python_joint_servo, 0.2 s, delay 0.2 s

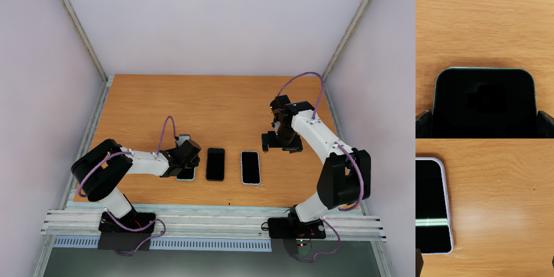R joints 13 88 70 -71 2 15, 259 -246 125, 3 -4 -100, 0 -100 4, 92. L joints -47 91 35 -1 -26 -41, 281 114 27, 65 -6 -76, 0 -100 8, 71. Camera -197 4 928, 53 2 -85, 3 -100 0
right.servo_j([0.232, 1.531, 1.218, -1.236, 0.037, 0.257])
right.gripper.move(0.092)
left.servo_j([-0.824, 1.594, 0.604, -0.010, -0.451, -0.718])
left.gripper.move(0.071)

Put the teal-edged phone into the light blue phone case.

left.servo_j([-0.858, 1.599, 0.634, -0.146, -0.511, -0.731])
left.gripper.move(0.061)
